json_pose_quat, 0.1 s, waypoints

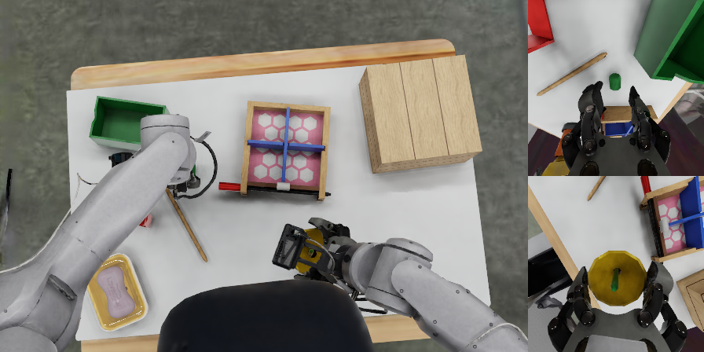R 255 -92 117, 25 49 -83, 91 -42 1, 97. L 436 124 50, 7 -1 -100, 100 -2 7, 43. Camera 186 -9 1345, 17 -1 -99, -8 -100 0
{"right": {"position": [0.255, -0.092, 0.117], "rotation": [0.148, -0.807, -0.516, -0.246], "gripper": 0.097}, "left": {"position": [0.436, 0.124, 0.050], "rotation": [0.025, 0.713, 0.701, 0.021], "gripper": 0.043}}

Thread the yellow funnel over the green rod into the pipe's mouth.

{"right": {"position": [0.254, -0.092, 0.108], "rotation": [0.145, -0.806, -0.518, -0.247], "gripper": 0.083}, "left": {"position": [0.436, 0.124, 0.049], "rotation": [0.025, 0.714, 0.699, 0.023], "gripper": 0.042}}
